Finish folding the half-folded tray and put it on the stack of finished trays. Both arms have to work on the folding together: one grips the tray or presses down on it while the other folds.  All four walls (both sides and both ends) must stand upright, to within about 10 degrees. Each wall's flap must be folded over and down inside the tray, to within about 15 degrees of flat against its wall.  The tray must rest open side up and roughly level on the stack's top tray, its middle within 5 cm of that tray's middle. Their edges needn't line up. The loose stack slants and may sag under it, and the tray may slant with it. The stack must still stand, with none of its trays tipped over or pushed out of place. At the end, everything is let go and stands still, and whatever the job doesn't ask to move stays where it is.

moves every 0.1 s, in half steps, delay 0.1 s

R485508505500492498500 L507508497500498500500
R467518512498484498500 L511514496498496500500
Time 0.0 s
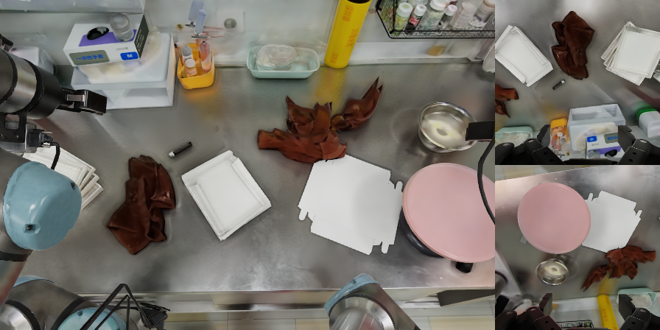C563 R602631331503588548400499509087 L421634347503589544400500508088

R434534521497466495500 L522528490496492499500
R406548530495452493500 L533542488496488499500
R369570543494434491491 L551564482492480498491
R341584551494420489491 L564582476492476498491
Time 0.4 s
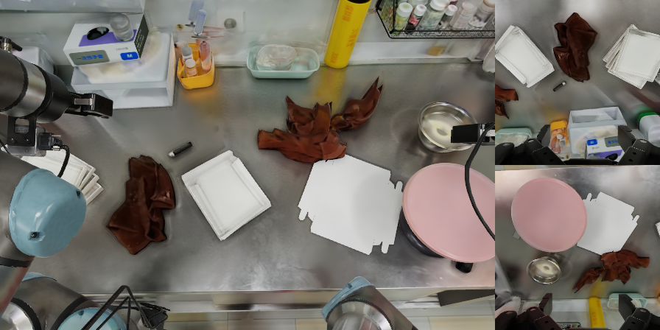C563 R596634333499588548400501497087 L424637346502590543400500505088

R319596557493408486487 L580600469488470498486
R306602561493402486487 L589610465488466498486
R298606561493398484489 L595618462486464497485
R295608563493398484492 L597622463486462497489
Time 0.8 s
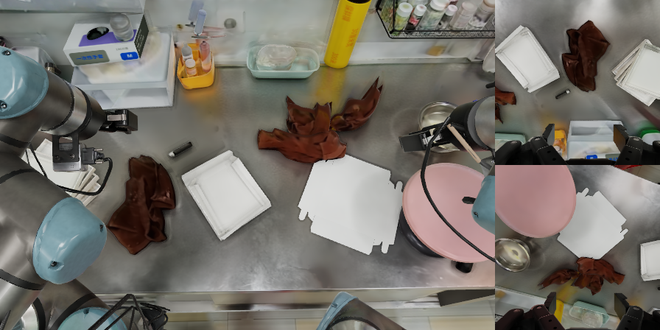C563 R575645340487590542408505462077 L433648343498592539400501493077

R294608562493396484490 L600626461486462497487
R294610562491396484492 L600626461486462497489
R292610560491396484490 L600628461486462497487
R294608562493396484491 L600628459486462497489
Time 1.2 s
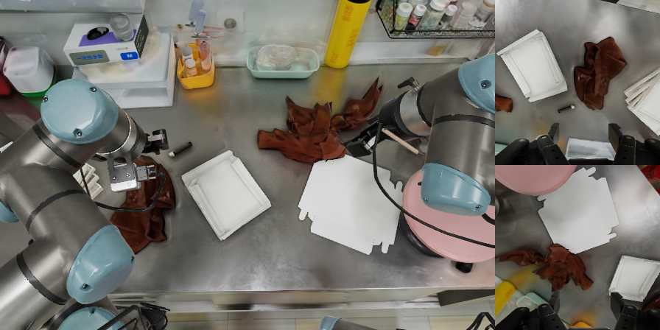C563 R551658348477592531433508427069 L445663338494594533403502477067

R294608562493396486490 L600628461489462496487
R294608562493396486492 L598628461489464496489
R294608562493396486490 L593630464488466498488
R294608562493396484492 L586632467488468498491
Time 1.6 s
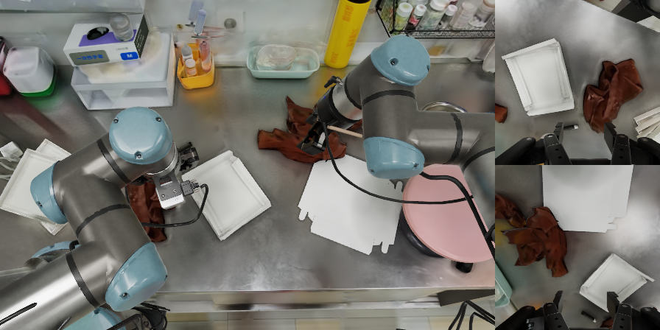C563 R530669354473594519465508407061 L455676334491596528407502464057

R295610563493396484490 L575632470488472498491
R298612561493396484492 L567632473490474498493
R311624556493404486492 L556632477492478498493
R324634552493410486493 L547630481494482499495
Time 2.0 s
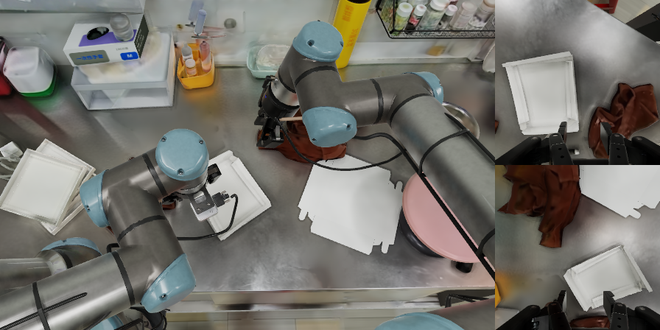C563 R502683363474597502514506401052 L466694330489597521413501451048

R352648544494424489494 L536628483494486499500
R376658536494436491500 L529626488496490499500
R409662526495454493500 L520616490496492499500
R432664521497466495500 L514606493
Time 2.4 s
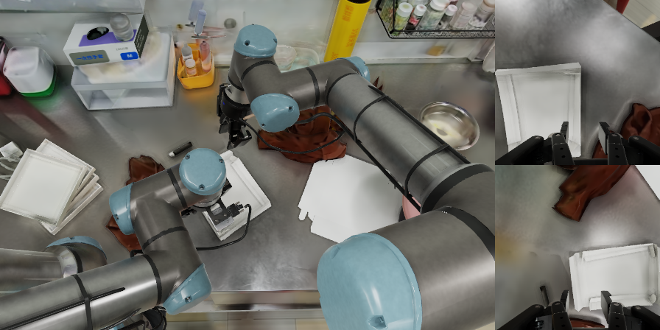C563 R484700369480598492546501411046 L471710328488598518416500446043

R456640514498478498500 L507586495
R474616509500486498500 L505568497
R485578505500492500500 L502544498
R492548500 L502526498
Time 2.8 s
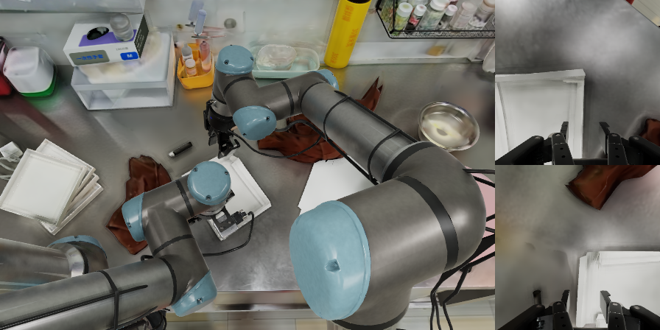C563 R478717371483598489555500417044 L473721328488598517417499444043

R496528499 L502514498
R498514498 L500508500
R498508498 L500504500
R498504498
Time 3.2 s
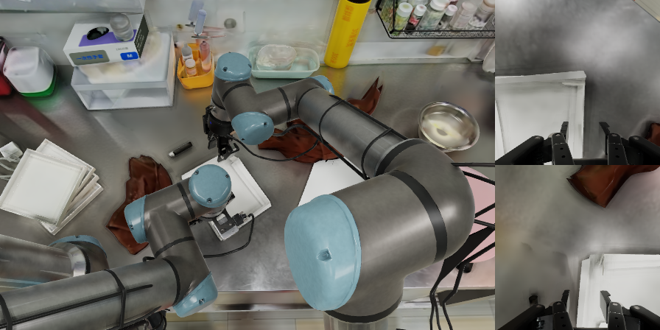C563 R477722371483598488556500417044 L473723328488598517417499444043

hold
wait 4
L502510502
L501520504500502500500
L501530504500502500487
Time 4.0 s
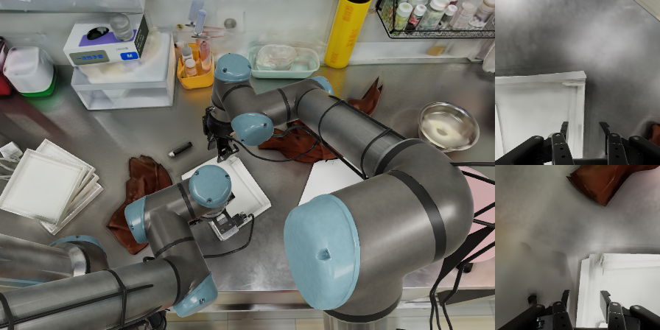C563 R477722371483598488556500417044 L473724328488598517417499444043

L501538504500502500487
L500536502500502500475
L498530500500500500475
L496524497500500500474
